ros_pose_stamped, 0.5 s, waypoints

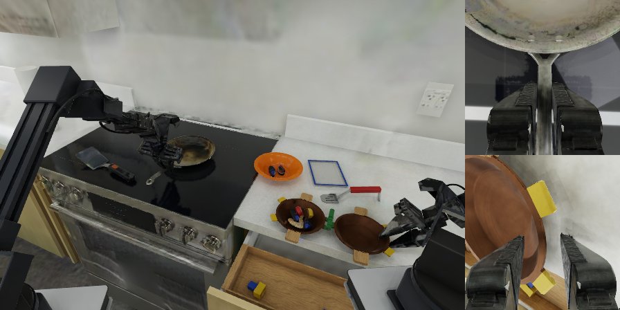R 256 -415 30, 28 55 -79, -33 -71 -62, 31. L 597 176 39, 34 -16 -93, -42 -91 0, 12. Camera -186 16 596, 84 -6 -54, -8 -100 0
right_pose: {position: {x: 0.2558, y: -0.4151, z: 0.0299}, orientation: {x: -0.922, y: 0.208, z: -0.078, w: 0.316}}
right_gripper: {position: 0.0305}
left_pose: {position: {x: 0.5972, y: 0.1758, z: 0.0390}, orientation: {x: 0.958, y: -0.211, z: 0.186, w: 0.043}}
left_gripper: {position: 0.0120}

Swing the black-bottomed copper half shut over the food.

right_pose: {position: {x: 0.2562, y: -0.4148, z: 0.0293}, orientation: {x: -0.922, y: 0.210, z: -0.078, w: 0.317}}
left_pose: {position: {x: 0.6039, y: 0.1830, z: 0.0421}, orientation: {x: 0.959, y: -0.207, z: 0.191, w: 0.042}}
left_gripper: {position: 0.0000}
